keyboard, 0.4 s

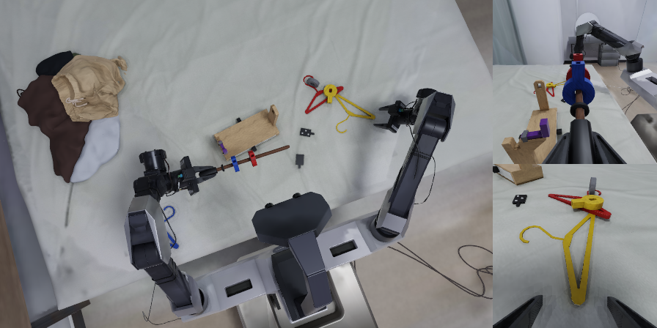R 521 1259 376, -55 80 24, 37 -3 93, 64. L -113 1042 132, 84 47 27, 31 -1 -95, 20. Camera 1302, 0 99 15, 100 0 0

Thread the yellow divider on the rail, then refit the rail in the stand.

R> a46 f4 w18 i6 q23 l21 z4 L> x20
